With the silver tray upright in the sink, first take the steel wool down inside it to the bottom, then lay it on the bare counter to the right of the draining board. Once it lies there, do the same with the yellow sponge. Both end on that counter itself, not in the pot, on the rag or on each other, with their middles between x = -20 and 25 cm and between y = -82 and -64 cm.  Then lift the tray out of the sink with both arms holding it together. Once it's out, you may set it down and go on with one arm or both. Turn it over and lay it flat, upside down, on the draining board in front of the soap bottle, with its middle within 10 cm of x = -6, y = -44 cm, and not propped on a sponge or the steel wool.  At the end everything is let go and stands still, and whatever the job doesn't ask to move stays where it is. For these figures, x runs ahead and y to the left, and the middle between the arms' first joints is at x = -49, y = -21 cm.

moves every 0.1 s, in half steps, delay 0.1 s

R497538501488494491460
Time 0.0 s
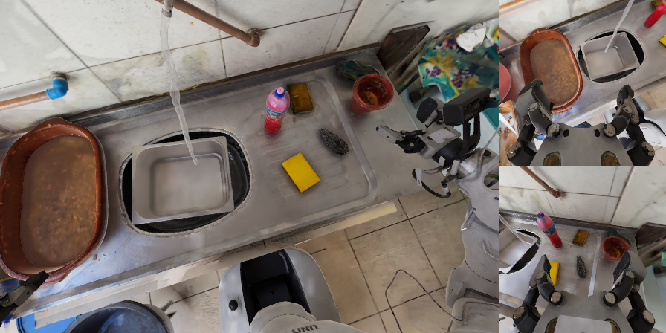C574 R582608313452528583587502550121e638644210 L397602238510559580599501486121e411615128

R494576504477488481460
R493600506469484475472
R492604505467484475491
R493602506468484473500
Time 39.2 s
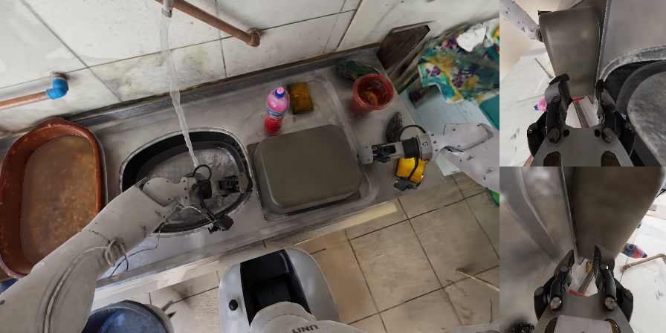C574 R590664304416553497447416489040e642587240 L500660281590539517462592493050e430578219

R528446500500500500512 L489460502500498500506
R520456499500500500511 L494480500
R513468499500500500506 L497492501
R507486494
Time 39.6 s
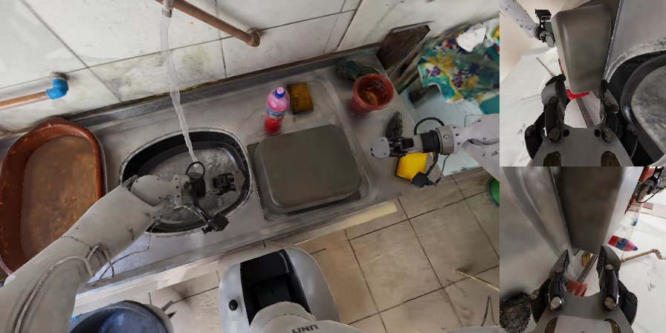C574 R594655305415553497447416489054e644585237 L499655281590539518462592492056e428574216

R502498494
R502506494
R502506494
R502506494
R500506494
R500504494
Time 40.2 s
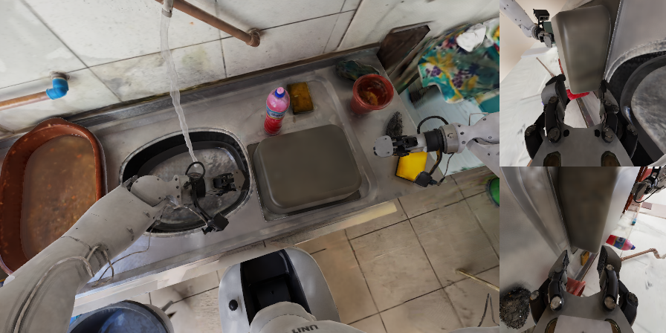C574 R594654305415553497447416489056e645585236 L499655281590539518462592492056e428574216

R501502496
hold
hold
hold
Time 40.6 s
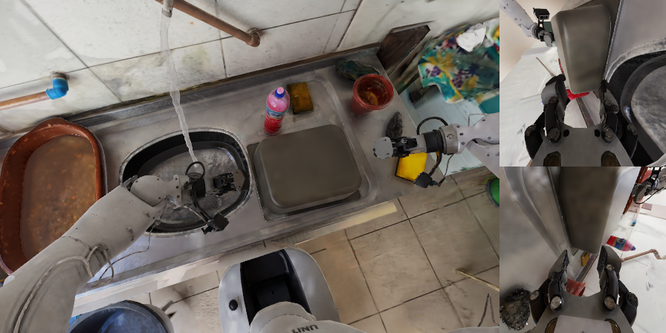C574 R594654304416553497447416489056e645585236 L499655281590539518462592492056e428574216

hold
hold
hold
hold
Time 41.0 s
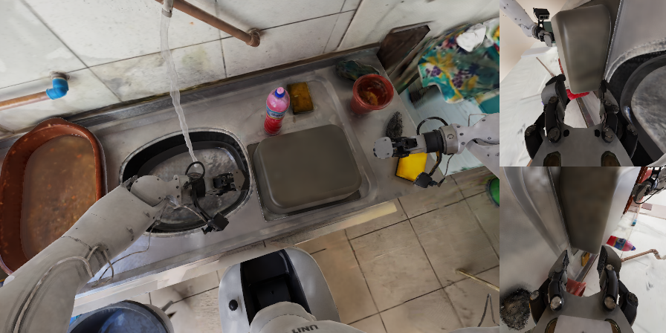C574 R594654304416553497447416489056e645585236 L499655281590539518462592492056e428574216

hold
hold
hold
hold
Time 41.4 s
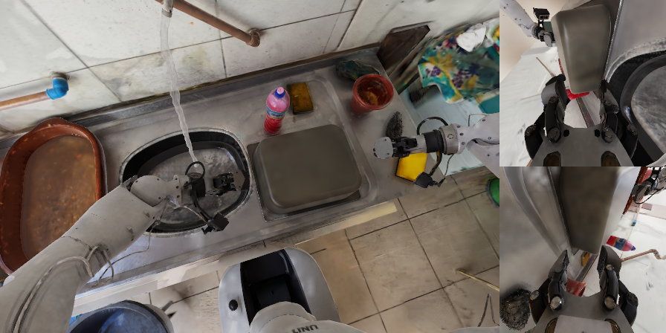C574 R595654304416553497447416489056e645585236 L499655281590539518462592492056e428574216

hold
